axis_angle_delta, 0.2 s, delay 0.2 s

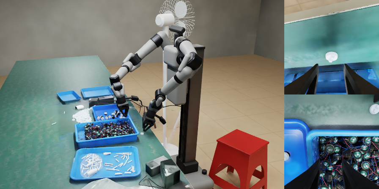R 422 130 103, -19 4 -98, 8 100 3, 31. L 329 245 40, 36 -10 -93, 26 97 -1, 37. Camera 890 1690 836, -33 -88 -34, -94 35 0

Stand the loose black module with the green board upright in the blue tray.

right position: 0.0 0.1 -0.1; rotation: -0.82 -0.50 0.29 1.9; gripper: 3.0
left position: 0.0 0.0 0.0; rotation: 0.19 0.98 -0.03 0.1; gripper: 3.7
